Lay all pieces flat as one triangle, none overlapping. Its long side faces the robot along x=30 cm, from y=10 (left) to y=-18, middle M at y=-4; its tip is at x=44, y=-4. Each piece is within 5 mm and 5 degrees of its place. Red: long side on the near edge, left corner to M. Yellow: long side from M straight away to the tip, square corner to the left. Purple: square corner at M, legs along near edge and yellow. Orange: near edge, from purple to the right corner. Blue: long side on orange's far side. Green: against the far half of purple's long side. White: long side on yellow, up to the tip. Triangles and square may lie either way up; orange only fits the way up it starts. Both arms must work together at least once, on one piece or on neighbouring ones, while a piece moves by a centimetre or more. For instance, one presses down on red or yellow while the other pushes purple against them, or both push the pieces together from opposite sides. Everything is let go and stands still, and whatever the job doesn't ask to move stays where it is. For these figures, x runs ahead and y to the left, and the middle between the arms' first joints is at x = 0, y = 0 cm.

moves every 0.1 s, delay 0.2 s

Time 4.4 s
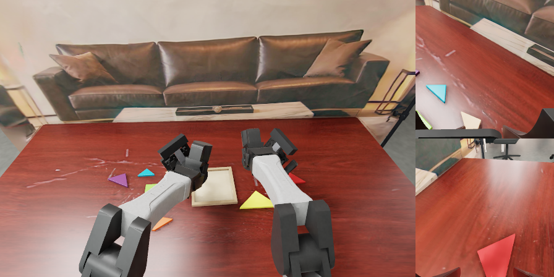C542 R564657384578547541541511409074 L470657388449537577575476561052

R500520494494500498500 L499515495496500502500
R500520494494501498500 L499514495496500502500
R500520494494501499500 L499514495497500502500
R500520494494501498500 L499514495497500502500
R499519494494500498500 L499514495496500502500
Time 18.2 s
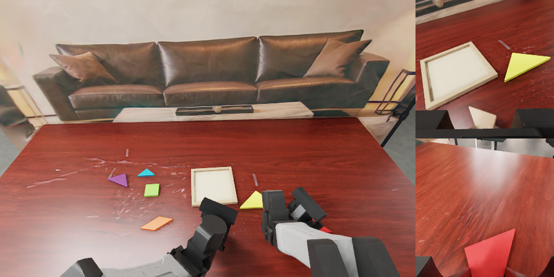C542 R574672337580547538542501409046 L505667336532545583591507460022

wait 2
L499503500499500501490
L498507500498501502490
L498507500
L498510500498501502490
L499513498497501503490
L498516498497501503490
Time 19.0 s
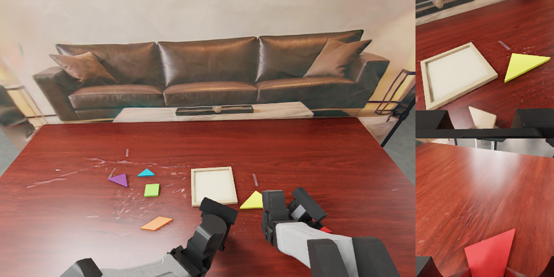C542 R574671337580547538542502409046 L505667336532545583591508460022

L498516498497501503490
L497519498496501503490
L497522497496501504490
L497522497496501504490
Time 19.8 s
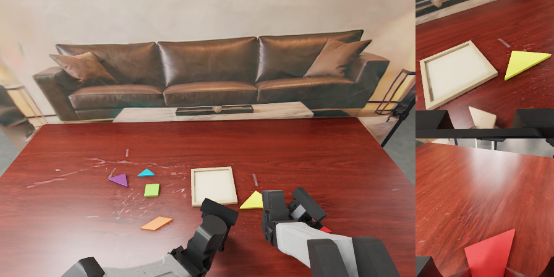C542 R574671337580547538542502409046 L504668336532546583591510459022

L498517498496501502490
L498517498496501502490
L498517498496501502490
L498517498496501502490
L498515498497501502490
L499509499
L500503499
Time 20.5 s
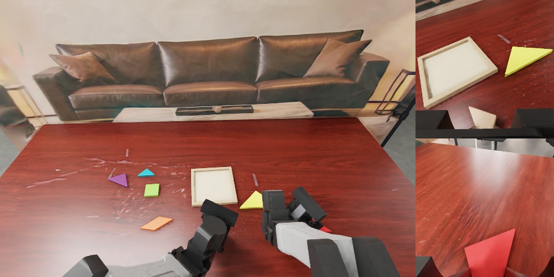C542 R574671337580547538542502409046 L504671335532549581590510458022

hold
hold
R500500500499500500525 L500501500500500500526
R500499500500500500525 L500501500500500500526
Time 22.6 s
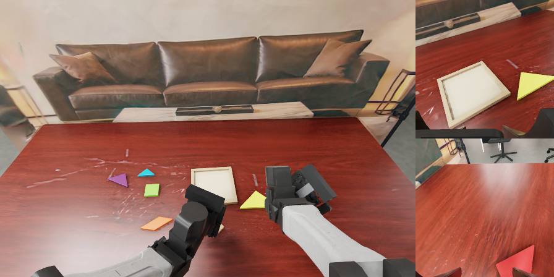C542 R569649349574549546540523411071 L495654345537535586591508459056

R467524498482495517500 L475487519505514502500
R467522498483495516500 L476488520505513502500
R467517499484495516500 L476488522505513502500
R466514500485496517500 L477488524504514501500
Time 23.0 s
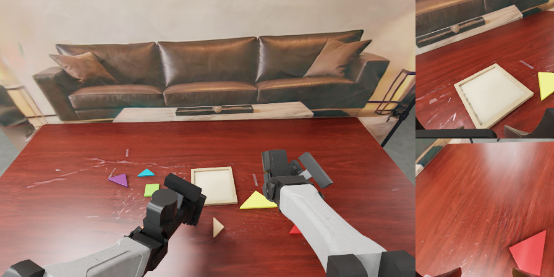C542 R562650353563565544540521411071 L482654351542534584587511452056

R467514500486496517500 L478487526504514501500
R466515500486496517500 L477488525503514501500
R466516499485495517500 L476491523502514502500
R466515499485495516500 L477495521501514502500
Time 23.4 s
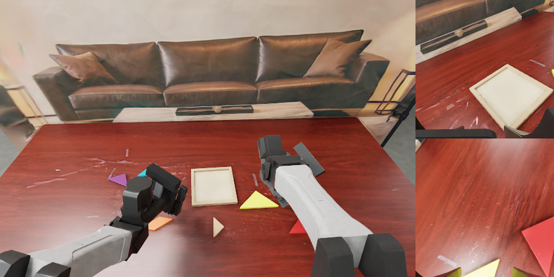C542 R554650357550577540540521411071 L471651360549531582583514445056

R465514500486495516500 L475497520499514502500
R465513499486496516500 L475498520499514501500
R466513498486496516500 L475498519498513501500
R471520495485497513500 L475498519498513501500
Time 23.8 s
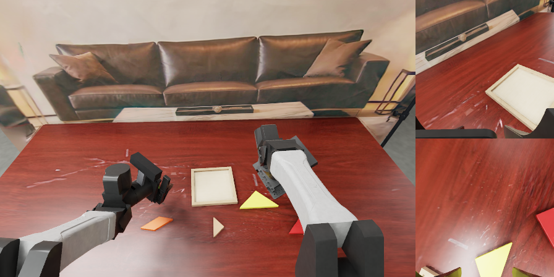C542 R546651362536586536540520411071 L460650369556530577577516438056

R476528490484497511500 L475499519498513500500
R480534488484497508500 L475499518497513500500
R485535486485498505500 L474499517497513500500
R490531487487499503500 L473499517496513499500
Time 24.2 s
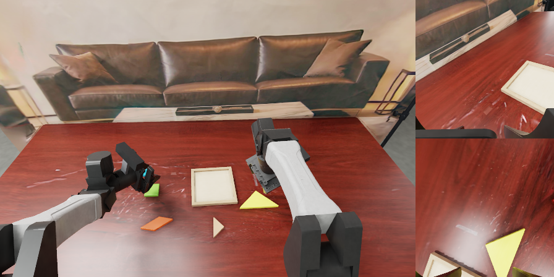C542 R540654365525592529540517410071 L448650378562530572571517432056

R492526488490499502500 L474499516496513499500
R493517491493499501500 L474504516495513498500
R494512493495499501500 L475508513494512498500
R495510494496499500500 L478511511493512497500
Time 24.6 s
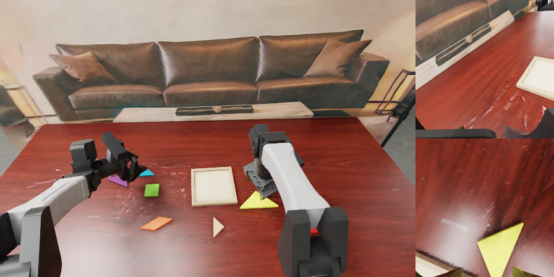C542 R539661363523595521540510409071 L436649387569530566564518426056

R495510495497499500500 L490510501493509497500
R495510495497499500500 L499515494492507497500
R495510495497499500500 L505519490491505497500
R495510495497499500500 L506519495492504497500
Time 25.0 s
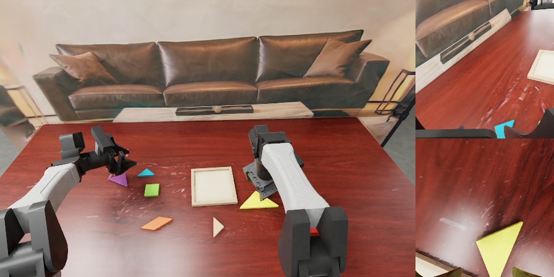C542 R539661363522595520540510409071 L428652391573531561559515421056

R495510495497499500500 L504518497494503497500
R495510495497499500500 L504512497495503498500
R496509495497500500500 L504507498496502498500
R496508497 L505503499497502499500
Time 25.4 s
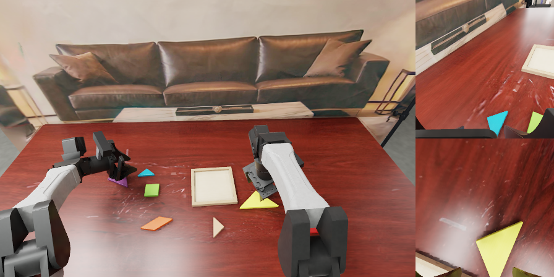C542 R539661362522595520540509409071 L428659390575533557558509419056

R498506498 L505503499498502499500
R499505498 L504504498498502499500
R500505498 L504506498497501498500
R500505498 L504505498497501498500
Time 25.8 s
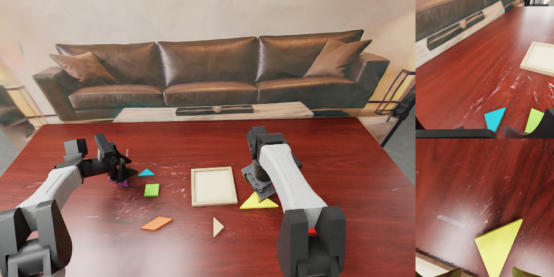C542 R538662362522596519540509409071 L428661390576534556557508418056

R500505498 L505502499
R500505498 L505500499
R500504498 L505499499
R500504499 L504498499
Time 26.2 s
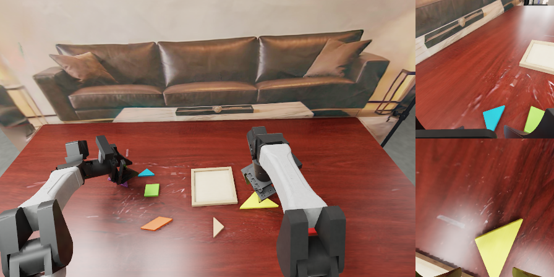C542 R538662362522596519540509409071 L429663390576534555557506418056

R500504499 L504498499
R500503499 L504498499
L505498499
L505498499
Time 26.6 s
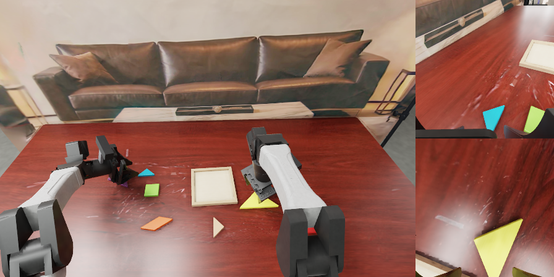C542 R538663362522596518540508409071 L429663390576534555557506418056

L503498500
L502498500
L503498500
L503498499
L503498499
L503498499
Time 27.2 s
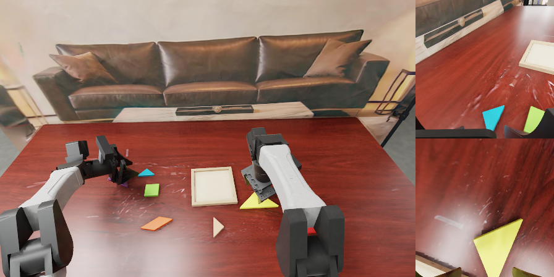C542 R538664361522596518540507409071 L429663390576534555557506418056

L503498499
L503498499
R500498501 L503498499
R500498501 L503498499
R500498501 L502498499
R500498501 L502498499
L503498499
R500498501 L503498499
R500498501 L503498499
R500498501 L503498499
R500498501 L503498499
R500507500498499500500 L508506501498501498500
R500514499497499500500 L512512503497501497500
R500515498497499500500 L511513504497500498500
R500517496496499499500 L513514505497500498500
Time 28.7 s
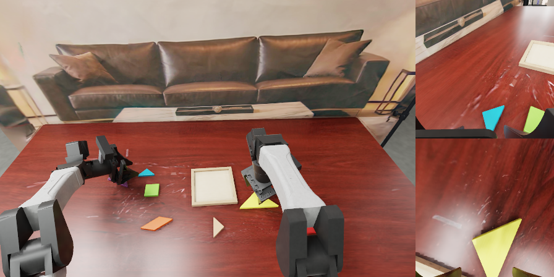C542 R538664361523596517540507409071 L429664390577534555556505418056

R500517496496499499500 L513509506499500498500
R500518496496499499500 L511506507500500498500
R500518496495499499500 L509505507
R501516496496499499500 L508506506
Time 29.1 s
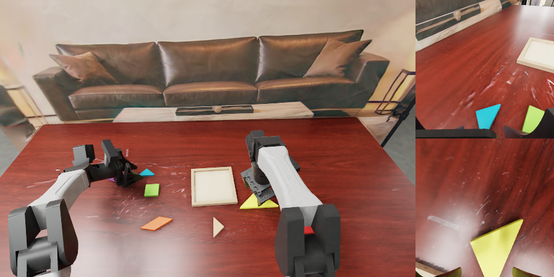C542 R538668361523596514540504409071 L433669390578534553556501417056

R501514497497499499500 L508506506499500499500
R501510497497499500500 L509506505
R501510497 L509506505499500499500
R501510497 L507503504
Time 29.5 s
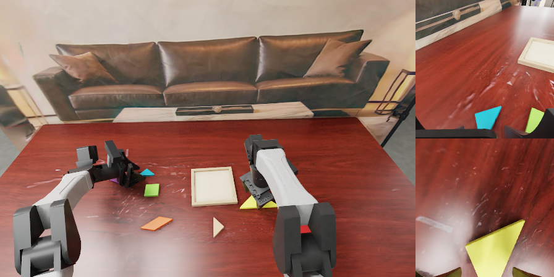C542 R537671360523597511540501409071 L434671391578533553556500417056

R501508497 L505500504
R501506498 L503498504
R501506498 L503499504
R501506498 L503499503
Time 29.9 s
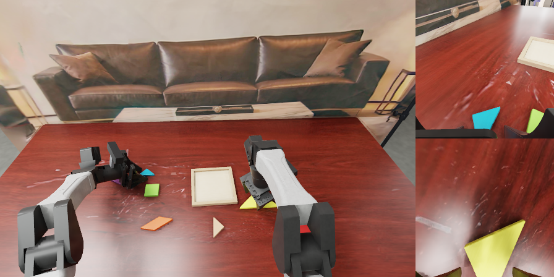C542 R537672360523597511540501409071 L435673391579533552556499417056

R501506498 L503499503
R501506498 L503499503
R501506498 L503499503
R501505498 L503499503
R501504499 L503499503
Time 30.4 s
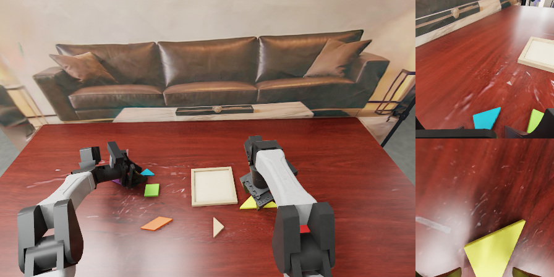C542 R537673360523597510540500409071 L435673391579533552556499417056

R501503499 L502499503
R501502499 L501500503
R501502499 L500500502
R501502499 L499499502
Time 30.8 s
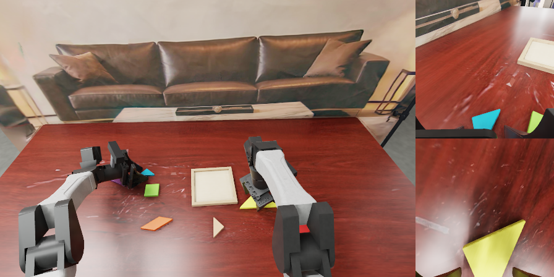C542 R537673359523597510540500409071 L436673392579533552555498417056

R501502499 L499499502
L498499502
L499499502
L499499501
L498499501
L498499501
L499499501
L499499501
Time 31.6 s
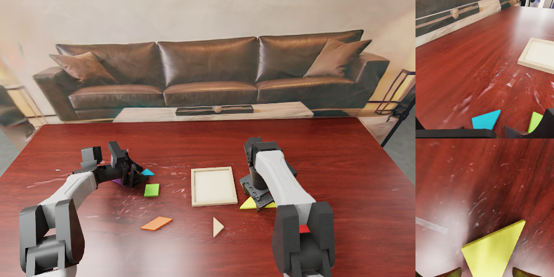C542 R537674359523597509541499409071 L436673392579533552555498417056

hold
L499499501
L499499501
hold
R500498500500500500464 L499499501500499500460
R500499500500500500464 L499499501500499500460
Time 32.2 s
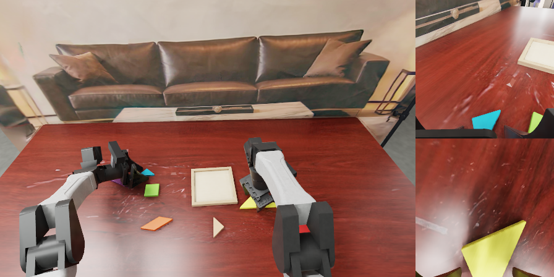C542 R537674359523597509541499409071 L436673392579533552555498417056

R500498500500500500477 L499499501500499500470
R500498500500501499489 L499500500500500500489
R500499500500501499489 L499500500500500500489
R500498500500501500489 L499500500500500500489
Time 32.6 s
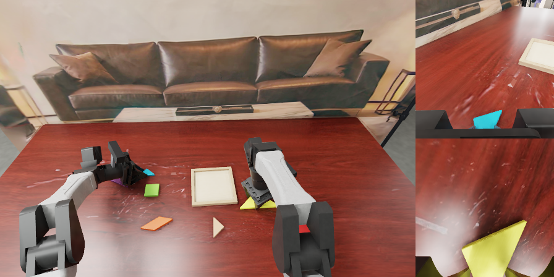C542 R537674359523597509541499409047 L436673392579533552556498417024

R501498500
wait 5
R500496501 L499492501501500501490
R500493502501500500490 L499483502503500501490
R500491503502500500490 L499469503505500501490
R500490503503500500490 L499456504508500502490
R500490503 L498452504509500502490
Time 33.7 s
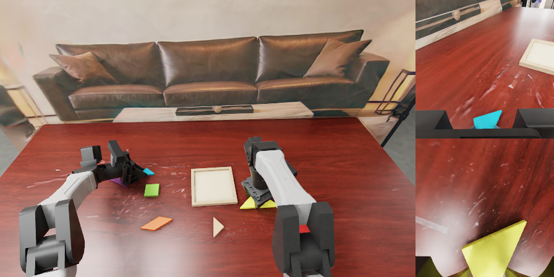C542 R537673359523597509541499409047 L436672393579532553556499417024

R500489503503500500490 L502438502511500503490
R500488503503500500490 L505429499513500503490
R500487504504500500490 L508427496513500503490
R500486504504500500490 L519438488512501502490
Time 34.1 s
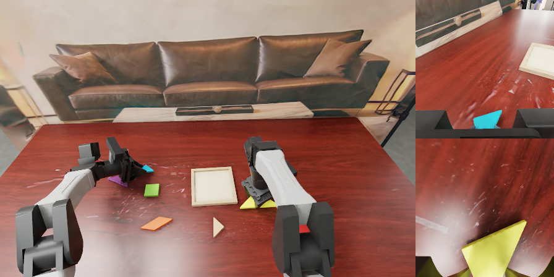C542 R537673359523597509541499409047 L436664393578531554556504417024

R500487504504500500490 L528452481510501501490
R500487504504500500490 L533466475508501500490
R500487504504500500490 L535475474507501500490
R500487504504500500490 L534477476507500499490
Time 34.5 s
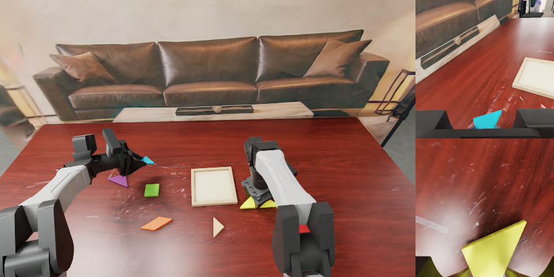C542 R537673359523597509541499409047 L443652387579528555555510417024

R500487504504500500490 L533476476508500499490
R500487503504500500490 L532474476508500499490
R500488503503500500490 L533473476509500499490
R500491502 L533473476509499499490
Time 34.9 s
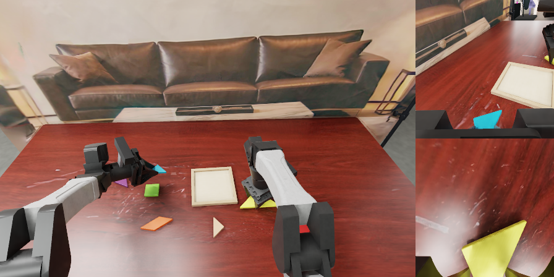C542 R537672359523597510541500409047 L454653378580527553553509416024

R500496502 L533475475508499498490
R500497502 L533477475507499498490
R500497502 L532478476507499498490
R500497502 L532479475507499498490
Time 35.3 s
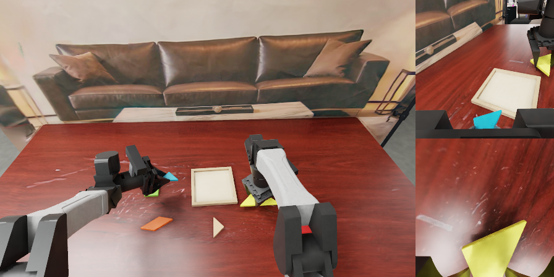C542 R537670360522597512541501409047 L466652369581525552552510415024

R500497502 L532479474506499497490
R500497502 L532479473506499497490
R501498501 L532480473506499497490
L532480473506499497490
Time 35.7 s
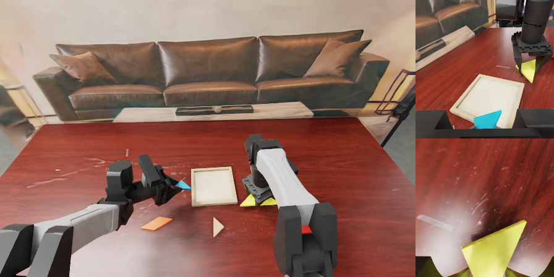C542 R537670360522597512541502409047 L477652360583523551550510414024

L531481473505499496490
L531481473505499496490
L531482473504499496490
L530482473504498496490
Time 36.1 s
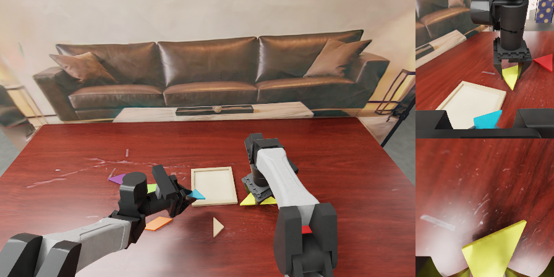C542 R537670360522597513541502409047 L489652351584522550549510413024

L531483472504498496490
L530484472504498495490
L529484473503498495490
L529484473503498495490
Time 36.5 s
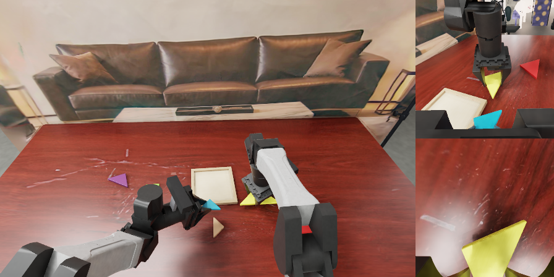C542 R537670360522597513541502409047 L501652341585520548548509413024

L529483473503498495490
L529483472503498495490
L527492474501498497490
L523501476499497498490
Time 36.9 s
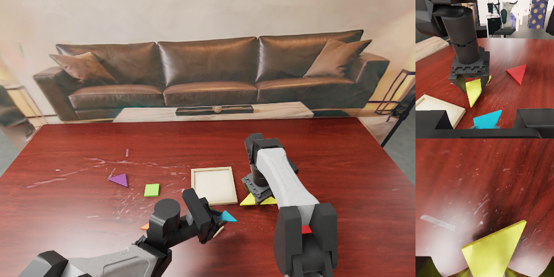C542 R537670360522597513541502409047 L512652332586519547546507412024

L518507479498497499490
L508515486496497501490
L500522492495497502490
L495525495494497503490
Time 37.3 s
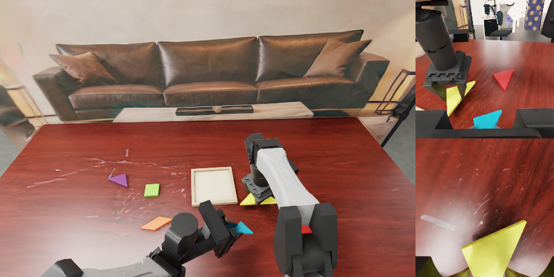C542 R537670360522597513541502409047 L521654324587519546545506411023

L495523495495498503490
L495517495496498502490
L495514495497499502490
L495513495497499501490
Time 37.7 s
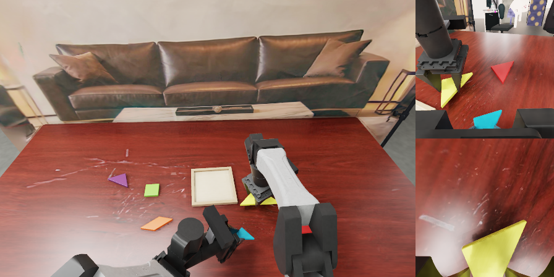C542 R537670360522597512541502409047 L520660324585524547547503412023

L495512495497499501490
L495513495497499501490
L495512495497500502490
L495510495
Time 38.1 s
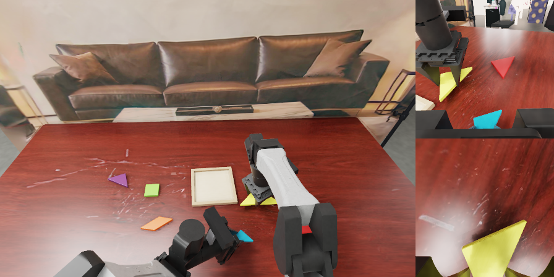C542 R537670360523597512541502409047 L520663324585526547548502412023

L496507495
L496505495
L496505495
L496505495
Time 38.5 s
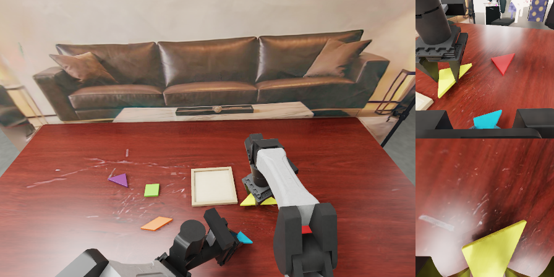C542 R537670360523597512541502409047 L520665324584527546548501412023

L497505495
L497504495
L496504495
L496503495
L496503495
L496503495
L496503495
L497503495
L497503495
L498500497
L499499498
L499499498
L499499498
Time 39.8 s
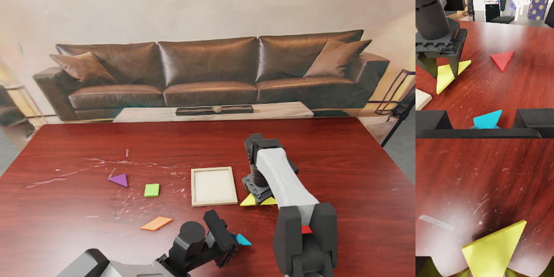C542 R537670360523597512541502409047 L519666323584528546548501412023

L499499498
L500499497
L500499497
L499498498
L499498499
L499498499
L500498499
L500497499
L499502498500500500490
L498507498499500501490
L498507498
L498509499
L498510498499500502490
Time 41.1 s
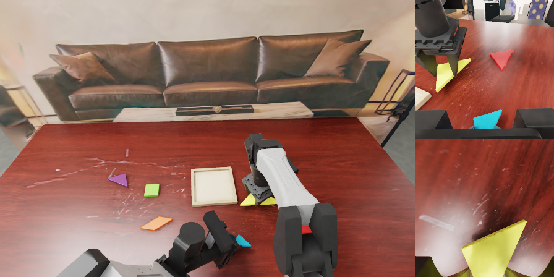C542 R537670360523597512541502409047 L519667323584529546548500412023

L498511498
L498508499499500502490
L497509499
L497509499498500502490
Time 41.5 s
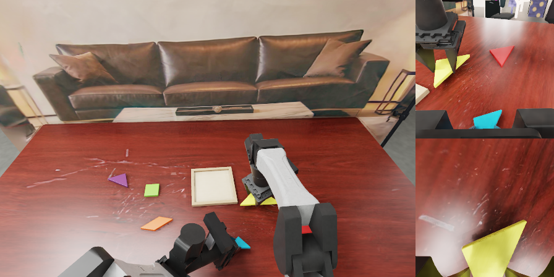C542 R537670360523597512541502409047 L519670322584531545548499412023

L497509499
L498507499
L499505498
L499504498
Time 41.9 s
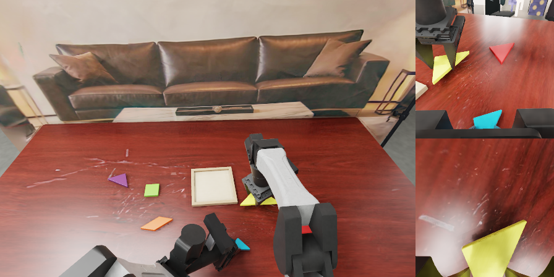C542 R537670360523597512541502409047 L518671322583532545548499412023

L499504499
L498504499
L499504499
L499504499
L499504499
L499504498
L499504499
L499503499
L499503499
L499503499
L499503499
L499503499
L499503499
L499503499
L499502499
L499502499
hold
L499501499
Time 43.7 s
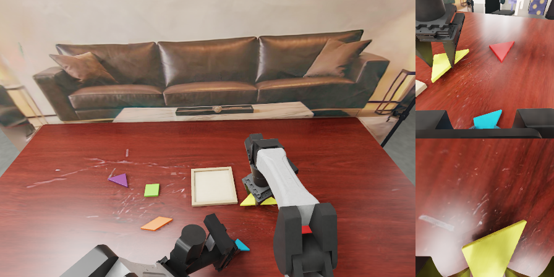C542 R537670360523597512541502409047 L518672322583533545548499412023

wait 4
L499501499500500501525
L499501499500500501525
L500500500500500500520
hold
hold
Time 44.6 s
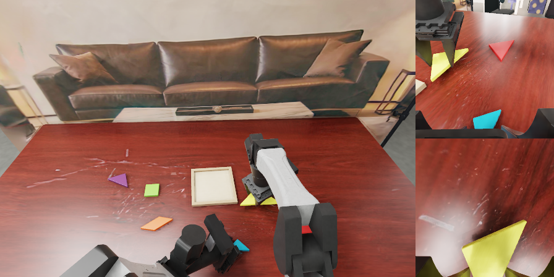C542 R537670360523597512541502409047 L518673322583533544548499412049

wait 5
L501491501502500499500
L502482503504500497500
L503467505507500495500
L504453507509500493500
L504448507510499492500
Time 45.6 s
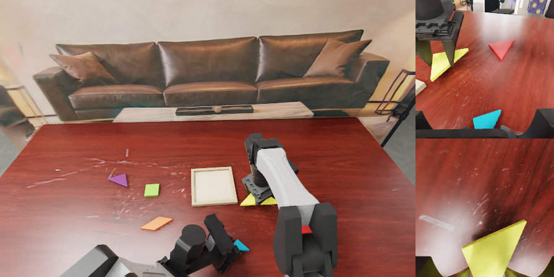C542 R537670360523597512541502409046 L518672322583533545548499412047

R499493501502500500490 L495447513509496494500
R499487502503500500490 L485453517507492497500
R500483503504500500490 L479459519504489499500
R499468505508500500490 L471470524500486502527
